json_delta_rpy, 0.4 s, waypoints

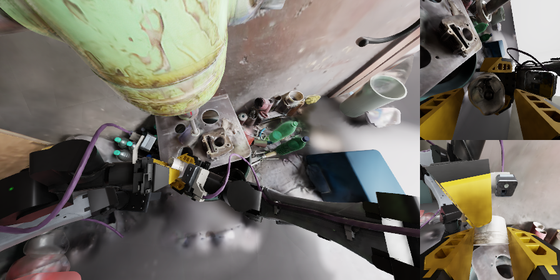R 116 98 206, 33 94 8, 93 -33 12, 47. L 109 110 214, 20 -86 -47, -26 -51 82, 78. Camera 69 -11 551, 37 5 -93, 7 -100 -3

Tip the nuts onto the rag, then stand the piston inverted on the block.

{"right": {"position": {"x": -20.5, "y": -56.6, "z": -7.6}, "rotation": {"roll": 1.5, "pitch": 0.2, "yaw": 5.6}, "grip": 0.33}, "left": {"position": {"x": -26.5, "y": 49.2, "z": 13.4}, "rotation": {"roll": 3.2, "pitch": 2.8, "yaw": -2.3}}}
